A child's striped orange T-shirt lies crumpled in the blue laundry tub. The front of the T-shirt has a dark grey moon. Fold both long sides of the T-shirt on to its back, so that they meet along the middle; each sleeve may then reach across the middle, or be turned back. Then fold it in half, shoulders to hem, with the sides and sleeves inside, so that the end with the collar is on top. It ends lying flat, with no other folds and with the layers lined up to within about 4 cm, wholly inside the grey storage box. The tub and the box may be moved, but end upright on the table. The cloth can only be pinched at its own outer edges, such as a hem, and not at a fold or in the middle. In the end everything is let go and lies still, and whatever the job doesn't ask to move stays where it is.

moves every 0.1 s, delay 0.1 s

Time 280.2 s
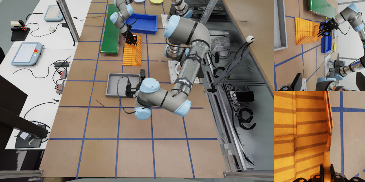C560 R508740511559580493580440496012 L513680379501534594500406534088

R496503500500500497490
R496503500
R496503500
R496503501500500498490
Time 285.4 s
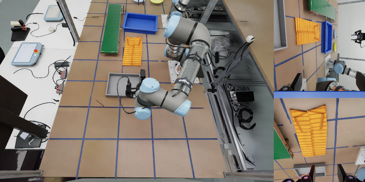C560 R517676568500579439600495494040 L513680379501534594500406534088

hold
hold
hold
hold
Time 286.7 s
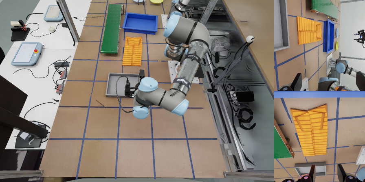C560 R517676568499578438600496494040 L512684381504538592499408538088

L485552526482510493500
L482559529479511493500
L480564532476511493500
L477568534473511493500
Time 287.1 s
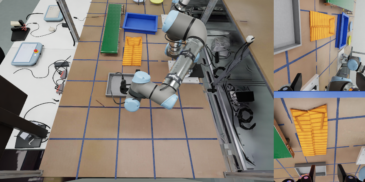C560 R517676568499579438600496494040 L509695387513549586498413550088

L475570536470511494500
L473570538468510495500
L471569539467508497500
L470567541466507500500
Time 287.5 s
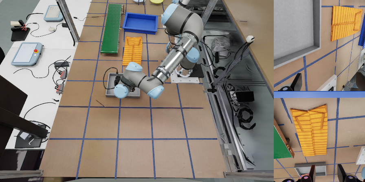C560 R517676568499579438600496494040 L502714396525569568499430572088

L469563542465505502500
L469558543466503505500
L469552544466502507500
L470546545468500509500
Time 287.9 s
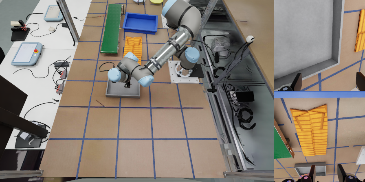C560 R517676568499579438600496494040 L494730406526586544503454589088

L471539546470499511500
L473532545472498512500
L476526544475497514500
L479520542478497514500
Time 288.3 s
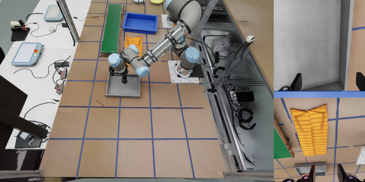C560 R517676568499579438600496494040 L487739417518596521506478597088

L482515539481496514500
L485510536484496513500
L488507531487497512500
L491504525490497510500
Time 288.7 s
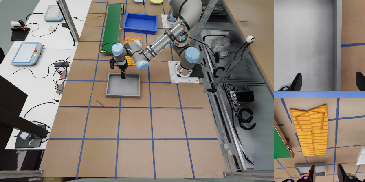C560 R517676568499579438600496494040 L483743426507600506504494600088

L494502518493498508500
L497501511496499505500
L498500507498499503500
L499500503
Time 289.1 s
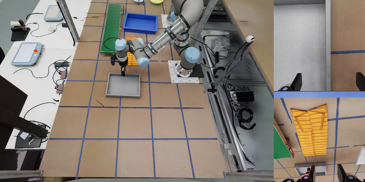C560 R517676568499579438600496494040 L482744430501600501503499600088

hold
hold
hold
hold
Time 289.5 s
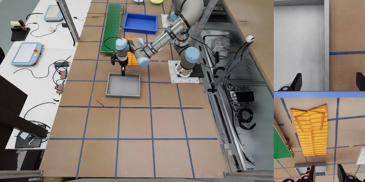C560 R517676568499579438600496494040 L481744430500600500503500600088

hold
L500503500500500500460
L500506500500500500460
L500509500500500500460
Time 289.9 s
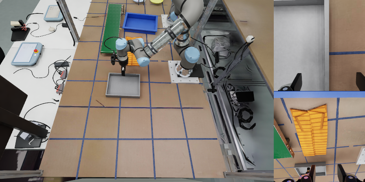C560 R517676568499579438600496494040 L481744430500600500503500600088

L501511501
L501512501500500500467
L501512501500500500482
L501511500
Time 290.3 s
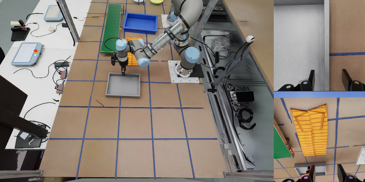C560 R517676568499579438600496494040 L481746431500600500503500600048

L500510500
L500509500
L500508500
L500508500
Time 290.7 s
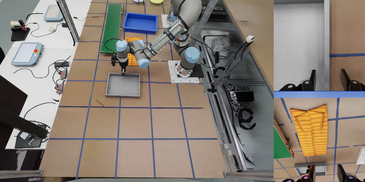C560 R517676568499579438600496494040 L481748431499600500503500600045

L501507500
L501507500
L501506500
L500506500
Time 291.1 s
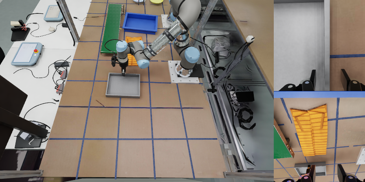C560 R517676568499579438600496494040 L481749431499600500503500600045

L500506500
L500506500
L500506500
L501506500
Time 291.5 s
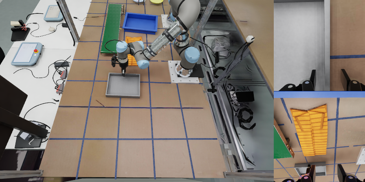C560 R517676568499579438600496494040 L481750431499600500503500600045

L501506500
L501506500
L501505500
L500504500
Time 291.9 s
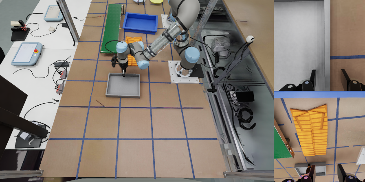C560 R517676568499579438600496494040 L481751431499600500503500600045

L500503500
L500503500
L500502500
hold
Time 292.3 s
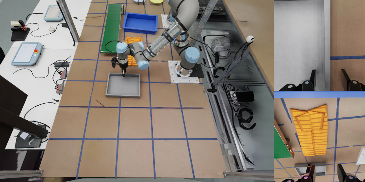C560 R517676568499579438600496494040 L481752431500600500503500600045

hold
L500500500499501500460
L500499500499501500460
L500499500499501500460
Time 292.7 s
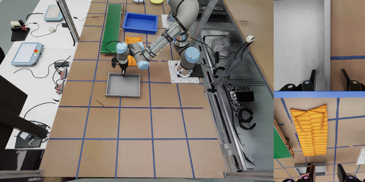C560 R517676568499579438600496494040 L481752431500600500503500600045

hold
L500499500500500500467
L500499500500500500482
L500500500501500500491
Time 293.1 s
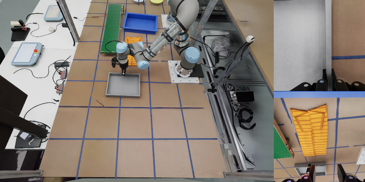C560 R517676568499579438600496494040 L482752431500600499503501600009

L500500500501500500491
L500500500500500500491
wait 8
L499493500501499500491
L499486499
L497484497501493500491
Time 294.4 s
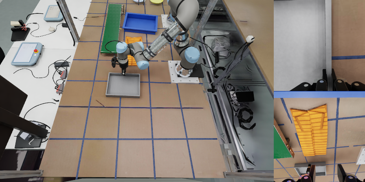C560 R517676568499579438600496494040 L481752431500600499503501600010

L495483494501487500491
L493487490501480500491
L491490487501474500491
L489493485501470500491
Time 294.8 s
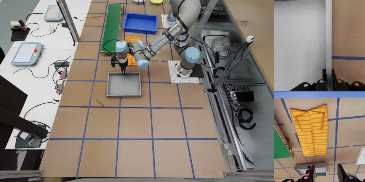C560 R517676568499579438600496494040 L480748429500600500491500600010

L488494484501468500491
L488496483500466500491
L488497483500466500491
L488497483500466499491
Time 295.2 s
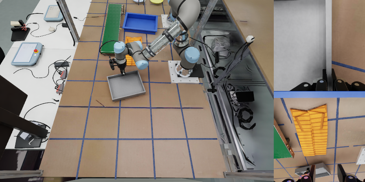C560 R517676568499579438600496494040 L477746425500600500465500594010

L488497483500466499491
L488498483501466499491
L488499483501465500491
L488501483501465500491
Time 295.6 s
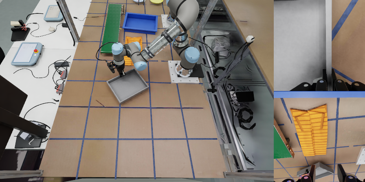C560 R517676568499579438600496494040 L474745421500600500440500580010

L488502483500465500491
L488503483500465500491
L488503483500466500491
L491503487500474500491
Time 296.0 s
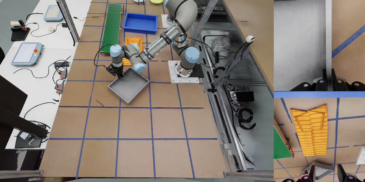C560 R517676568499579438600496494040 L471745417500600500419500559010

L491503488501476500491
L492503489501477500491
L493503490501479500491
L493503490501479499491
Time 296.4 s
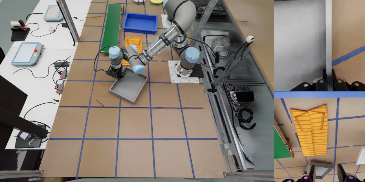C560 R517676568499579438600496494040 L469746414499600500409500541010

L493503490501480499491
L493503490500481499491
L494503492500483500491
L495504493500485500491
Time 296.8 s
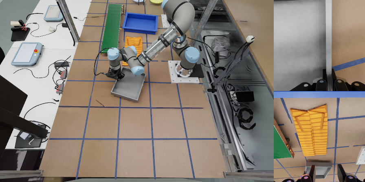C560 R517676568499579438600496494040 L467746412500600500403500526010

L496505493500487500491
L496505494500488500491
L497505494500490500491
L498506496501492500491
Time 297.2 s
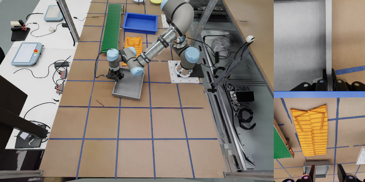C560 R517676568499579438600496494040 L466747410500600500401500515010

L499506497501495500491
L499506498501496500491
L499506499
L499506499
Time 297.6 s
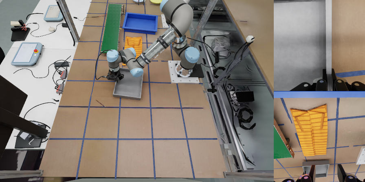C560 R517676568499579438600496494040 L466748409499600500401499511010

L500506499
L500505499
L500505499500499499491
L500505500
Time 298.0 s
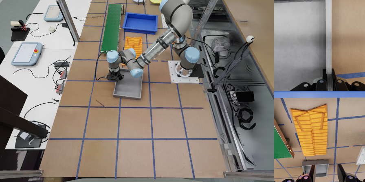C560 R517676568499579438600496494040 L466749409499600500400499510010

L500505500
L500505500500498499491
L500505500
L500505500
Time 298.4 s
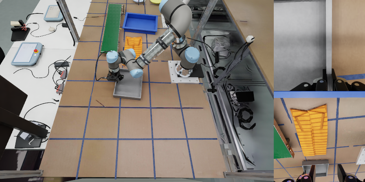C560 R517676568499579438600496494040 L466750409500600500400500509010

L500506500
L500505500
L500504500
L500503500
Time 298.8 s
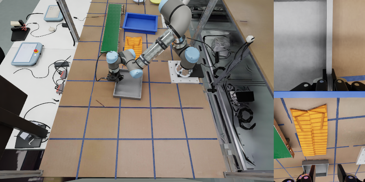C560 R517676568499579438600496494040 L466751409500600500400500508010

L500502500
L501502500
hold
L501498500500500500531
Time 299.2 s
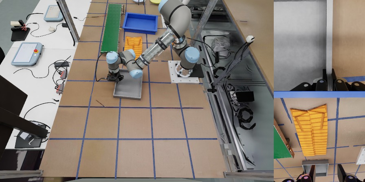C560 R517676568499579438600496494040 L466751409500600500400500508010

L501495500500500500531
L501484501500500500531
L502472503500500500531
L505454509500500501524
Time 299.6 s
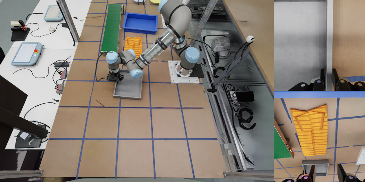C560 R517676568499579438600496494040 L466750409501600500400501508032

L508440515500500501508
L513429526
L517422534
L515438529
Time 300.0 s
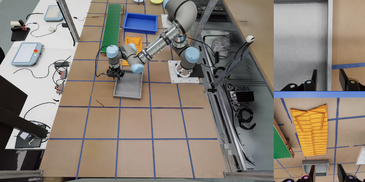C560 R517676568499579438600496494040 L468736413500600500400500508040

L511456522
L507474513
L503486507
L502493504
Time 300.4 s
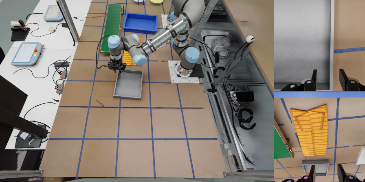C560 R517676568499579438600496494040 L471726418500600500400500508040

L500496502
hold
hold
L499502499
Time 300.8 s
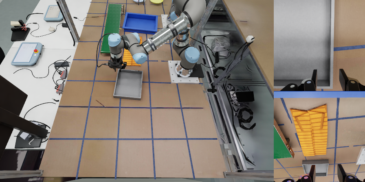C560 R517676568499579438600496494040 L471724419500600500400500508040

L500502499
L500502499
L500502499
L500502499
L501502499
hold
